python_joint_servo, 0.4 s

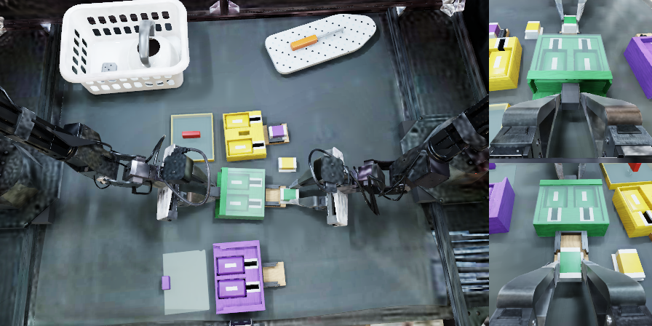R joints 24 7 66 38 -41 -12, -62 -124 35, 7 81 -58, 100 -9 -1, 23. L joints -6 16 54 -1 -35 -1, -45 52 26, -9 -82 -57, -99 10 2, 21. Camera -279 -7 831, 34 -2 -94, -6 -100 0
right.servo_j([0.414, 0.124, 1.145, 0.660, -0.722, -0.209])
right.gripper.move(0.023)
left.servo_j([-0.100, 0.271, 0.945, -0.012, -0.615, -0.017])
left.gripper.move(0.021)

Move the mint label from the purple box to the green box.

right.servo_j([0.382, 0.141, 1.117, 0.632, -0.704, -0.210])
right.gripper.move(0.000)
left.gripper.move(0.000)
